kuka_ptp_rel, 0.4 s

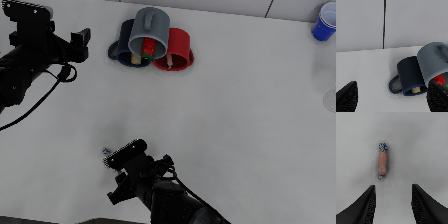R joints 58 115 -63 -37 13 55, 238 90 74, 37 44 -82, 67 -73 -8, 37. L joints -10 90 -63 -14 12 10, 456 231 250, 80 -17 -58, -15 -98 8, 70. Camera 105 -9 874, 32 4 -95, 13 -99 0

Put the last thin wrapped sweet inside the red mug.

R: PTP_REL {A1 3.03, A2 3.38, A3 -6.19, A4 -2.86, A5 6.06, A6 5.11}
R: GRIP(37.8)
L: PTP_REL {A1 1.12, A2 -0.48, A3 -3.14, A4 8.40, A5 5.18, A6 -6.58}
L: GRIP(69.7)
